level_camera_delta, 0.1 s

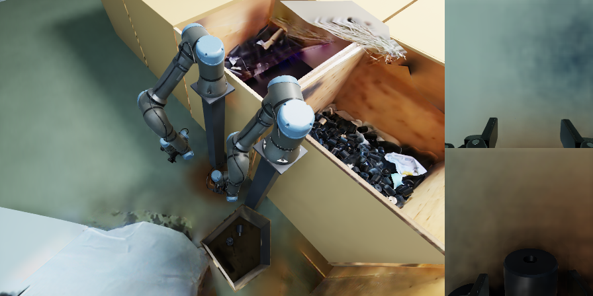R 26 1649 549, 21 98 1, -91 20 36, 76. L -370 1518 763, 8 99 8, 57 -11 81, 64. Camera 1674, 0 87 49, 100 0 0

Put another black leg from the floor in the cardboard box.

R497498500500500500458 L500500500500500500499
